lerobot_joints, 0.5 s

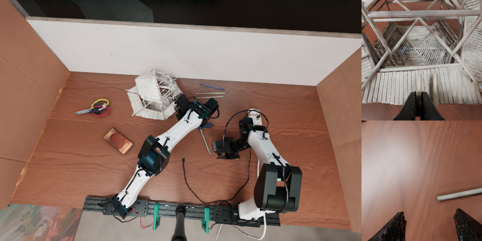R joints -1 103 65 -64 -35 -110, 269 -163 86, -15 57 -81, 97 25 -1, 45. L joints -41 139 129 -75 -55 -86, 462 55 150, 55 62 -57, 75 -66 0, 3. Camera 66 9 914, 40 3 -92, 7 -100 0
{"right_j1.pos": -1.0, "right_j2.pos": 102.8, "right_j3.pos": 64.9, "right_j4.pos": -63.8, "right_j5.pos": -34.9, "right_j6.pos": -109.9, "right_grip.pos": 47, "left_j1.pos": -40.5, "left_j2.pos": 139.4, "left_j3.pos": 128.8, "left_j4.pos": -75.3, "left_j5.pos": -55.2, "left_j6.pos": -85.9, "left_grip.pos": 3}

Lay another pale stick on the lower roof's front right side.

{"right_j1.pos": -1.0, "right_j2.pos": 102.8, "right_j3.pos": 64.9, "right_j4.pos": -63.8, "right_j5.pos": -34.9, "right_j6.pos": -109.9, "right_grip.pos": 48, "left_j1.pos": -40.2, "left_j2.pos": 139.8, "left_j3.pos": 128.9, "left_j4.pos": -75.1, "left_j5.pos": -54.8, "left_j6.pos": -85.6, "left_grip.pos": 0}
